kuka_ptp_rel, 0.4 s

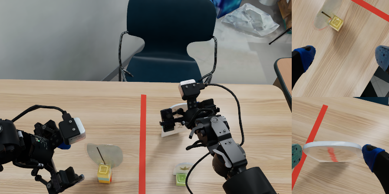R joints 27 20 -28 71 29 -1 -35, 441 -125 153, 75 22 -62, 28 -96 0, 81. L joints -34 -73 52 114 -63 -24 49, 249 143 207, 24 -44 -86, -89 -46 -1, 83. Camera -31 1 789, 63 -4 -77, -2 -100 3

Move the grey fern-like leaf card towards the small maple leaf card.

R: PTP_REL {A1 -1.69, A2 10.15, A3 -1.46, A4 1.45, A5 5.32, A6 24.13, A7 5.14}
R: GRIP(40.2)
L: GRIP(83.7)
